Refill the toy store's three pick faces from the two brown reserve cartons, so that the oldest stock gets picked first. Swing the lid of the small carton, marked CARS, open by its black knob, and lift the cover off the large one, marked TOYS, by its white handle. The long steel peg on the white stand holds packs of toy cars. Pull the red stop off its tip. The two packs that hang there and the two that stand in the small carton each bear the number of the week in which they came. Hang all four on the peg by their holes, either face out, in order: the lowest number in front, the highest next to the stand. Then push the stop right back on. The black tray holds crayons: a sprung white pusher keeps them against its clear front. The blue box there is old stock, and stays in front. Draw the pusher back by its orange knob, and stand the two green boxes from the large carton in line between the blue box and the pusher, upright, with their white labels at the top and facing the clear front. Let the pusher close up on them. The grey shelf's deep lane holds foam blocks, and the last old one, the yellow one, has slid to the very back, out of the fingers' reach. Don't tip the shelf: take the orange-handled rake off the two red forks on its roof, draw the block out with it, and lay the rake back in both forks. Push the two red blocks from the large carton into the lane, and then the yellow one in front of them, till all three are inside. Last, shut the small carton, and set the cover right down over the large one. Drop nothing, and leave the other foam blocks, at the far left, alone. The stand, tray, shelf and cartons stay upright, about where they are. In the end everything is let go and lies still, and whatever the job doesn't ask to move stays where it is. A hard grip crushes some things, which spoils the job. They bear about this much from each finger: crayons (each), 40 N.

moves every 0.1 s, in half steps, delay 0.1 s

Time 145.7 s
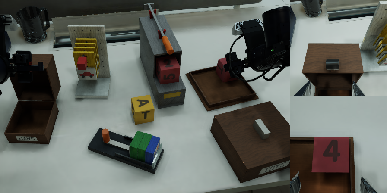C547 R560634407480575563595500531064 L431607377501559580600502497045

R496500499
R496502499
hold
hold
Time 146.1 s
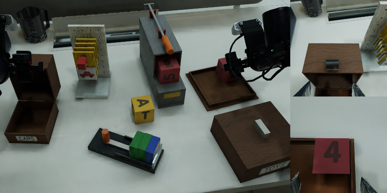C547 R560634407479575563595500532064 L431607377501559580600502497045

hold
R497510506
R494522513
R492536523
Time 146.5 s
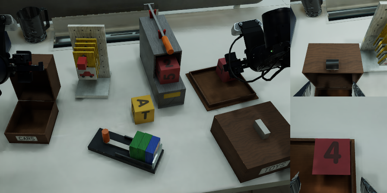C547 R560635408479575563595500532064 L431607377501559580600502497045

R493540529
R493534529
R494526525
R497510516
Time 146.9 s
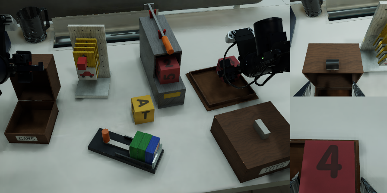C547 R558644412479576562595500532064 L431607377501559580600502497045

R499498508
R501494506
R501496504
R501496504
R502496502
R502496502
hold
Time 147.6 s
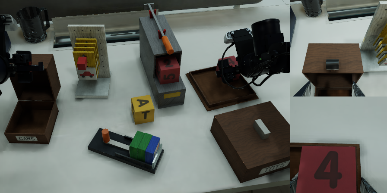C547 R558645413479575563595500532064 L431607377501559580600502497045

hold
hold
hold
R500500500500502502471
R500500500500502502471
